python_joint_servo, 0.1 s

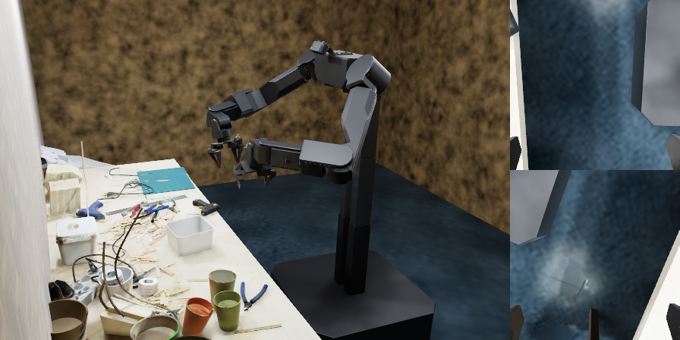R joints -52 30 59 -72 -42 79 61, 538 -147 140, -10 24 -97, 92 39 1, 98. L joints 39 -31 -50 86 51 -49 -74, 518 109 138, 2 -34 -94, -100 -4 0, 99. Torso joints 40. Base. Camera 1057 1669 795, -31 -89 -34, -94 33 0
right.servo_j([-0.899, 0.524, 1.028, -1.249, -0.741, 1.386, 1.062])
right.gripper.move(0.098)
left.servo_j([0.681, -0.535, -0.873, 1.496, 0.884, -0.858, -1.297])
left.gripper.move(0.099)
torso.move(0.040)
base.move(0.000, 0.000, 0.000)

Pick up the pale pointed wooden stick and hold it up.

base.move(0.010, 0.002, 0.000)
